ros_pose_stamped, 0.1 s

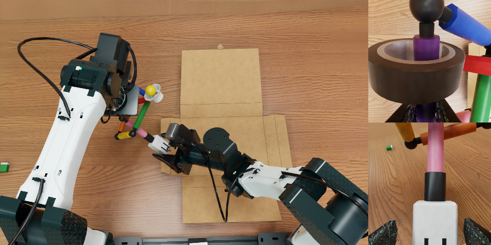R 256 94 111, 31 90 -30, 93 -35 -9, 52. L 332 182 199, 22 0 -98, -7 -100 -2, 14. Camera 20 33 895, 36 0 -93, -3 -100 -1
right_pose: {position: {x: 0.2560, y: 0.0940, z: 0.1107}, orientation: {x: -0.679, y: -0.436, z: -0.465, w: 0.364}}
right_gripper: {position: 0.0516}
left_pose: {position: {x: 0.3319, y: 0.1823, z: 0.1990}, orientation: {x: -0.993, y: 0.035, z: -0.112, w: 0.005}}
left_gripper: {position: 0.0136}

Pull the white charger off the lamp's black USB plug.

right_pose: {position: {x: 0.2574, y: 0.0920, z: 0.1060}, orientation: {x: -0.683, y: -0.435, z: -0.461, w: 0.362}}
right_gripper: {position: 0.0515}
left_pose: {position: {x: 0.3319, y: 0.1823, z: 0.1991}, orientation: {x: -0.993, y: 0.035, z: -0.111, w: 0.004}}
left_gripper: {position: 0.0000}
